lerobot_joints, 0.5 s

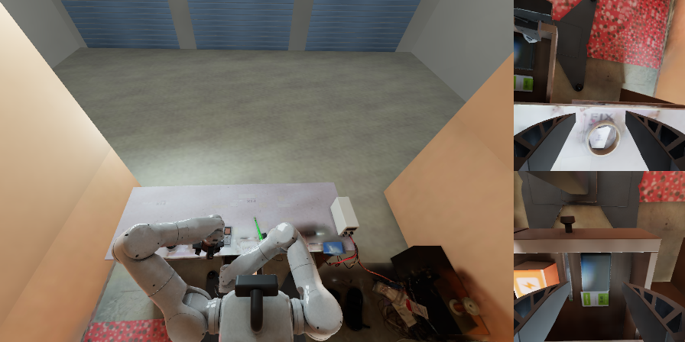R joints -10 -100 -29 -105 -16 31 70, 190 120 18, 18 1 -98, -2 100 1, 57. L joints -48 -54 64 -125 -9 -17 -65, 278 257 159, -12 30 -95, -17 93 32, 64. Camera -43 8 1246, 62 -1 -78, 0 -100 1
{"right_j1.pos": -10.3, "right_j2.pos": -99.9, "right_j3.pos": -29.0, "right_j4.pos": -105.0, "right_j5.pos": -15.6, "right_j6.pos": 30.9, "right_j7.pos": 69.5, "right_grip.pos": 72, "left_j1.pos": -48.2, "left_j2.pos": -53.6, "left_j3.pos": 63.7, "left_j4.pos": -124.5, "left_j5.pos": -9.3, "left_j6.pos": -17.1, "left_j7.pos": -64.9, "left_grip.pos": 81}

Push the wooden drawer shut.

{"right_j1.pos": -11.6, "right_j2.pos": -98.0, "right_j3.pos": -28.5, "right_j4.pos": -106.1, "right_j5.pos": -13.7, "right_j6.pos": 28.7, "right_j7.pos": 68.8, "right_grip.pos": 72, "left_j1.pos": -48.2, "left_j2.pos": -53.6, "left_j3.pos": 63.7, "left_j4.pos": -124.5, "left_j5.pos": -9.3, "left_j6.pos": -17.1, "left_j7.pos": -64.9, "left_grip.pos": 80}
